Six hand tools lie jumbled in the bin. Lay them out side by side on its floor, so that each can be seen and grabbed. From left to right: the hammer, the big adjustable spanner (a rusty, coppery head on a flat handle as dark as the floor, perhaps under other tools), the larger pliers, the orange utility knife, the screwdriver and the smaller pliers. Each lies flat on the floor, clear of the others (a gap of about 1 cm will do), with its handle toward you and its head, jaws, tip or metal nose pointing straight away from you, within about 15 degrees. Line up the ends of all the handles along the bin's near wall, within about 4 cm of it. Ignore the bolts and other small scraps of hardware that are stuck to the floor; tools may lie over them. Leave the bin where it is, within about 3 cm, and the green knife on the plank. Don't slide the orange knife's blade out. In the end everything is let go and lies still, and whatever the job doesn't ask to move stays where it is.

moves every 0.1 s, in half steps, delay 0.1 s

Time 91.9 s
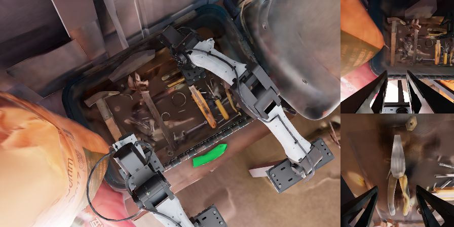C581 R518876344501600499550499414080 L480819264479591536585500552040

R498498499500500500460
R498498499500498500460
R497498500502500501460
R496498505500500503460
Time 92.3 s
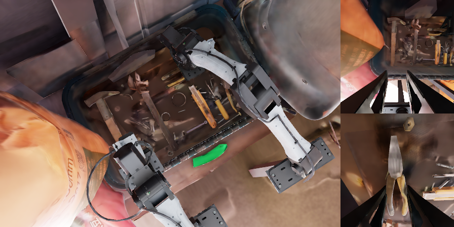C581 R519876344502600499550498414043 L480819264479591536585500552040

R497498503500500503460
R496498502
R494498501
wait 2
R497486500
R497474500
R497432500
R496392499502496501490
R492380481502474501490
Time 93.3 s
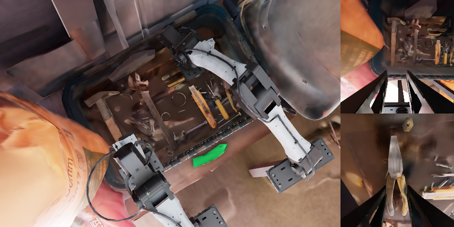C581 R519874343503600497550496414043 L480819264479591536585500552040

R489382463503452505490
R490402430502416504490
R487424402502386504490
R485444388502368504490
